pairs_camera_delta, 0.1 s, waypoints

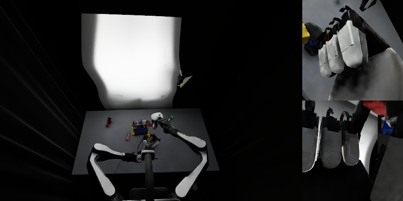R 19 220 1231, -56 57 60, 14 78 -61, 22, tips 31 98 74, 33 50 79, 25 75 10, 40 75 -2, 55 74 -17. L -20 302 1160, -31 -9 95, 95 -12 29, 21, tips 35 -96 69, 35 -48 71, 16 -73 11, 30 -72 -4, 44 -72 -18. Camera 1192, 3 -62 -79

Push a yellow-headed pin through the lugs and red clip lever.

R: position x=-2 y=+0 z=+0 rotation rx=-0.3 ry=-0.1 rz=-0.1 grip=-22 thumb thumb_x=+0 thumb_y=+0 thumb_z=+0 index index_x=+0 index_y=+0 index_z=+0 middle middle_x=+0 middle_y=+0 middle_z=+0 | L: position x=-3 y=-6 z=+3 rotation rx=+0.2 ry=-0.5 rz=-0.2 grip=-21 ring ring_x=+0 ring_y=+0 ring_z=+0
